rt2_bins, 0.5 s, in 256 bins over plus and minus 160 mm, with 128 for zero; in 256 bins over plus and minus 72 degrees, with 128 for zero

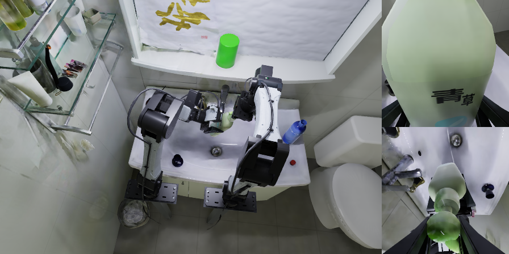R 303 -147 306, 21 29 -93, -97 21 -15, 33. L 325 -109 172, 0 -92 -40, -98 8 -17, 71. Camera -174 -3 1031, 48 3 -88, 10 -100 2

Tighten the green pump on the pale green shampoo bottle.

0 128 128 129 128 128 128 179 127 127 128 128 128 128 178
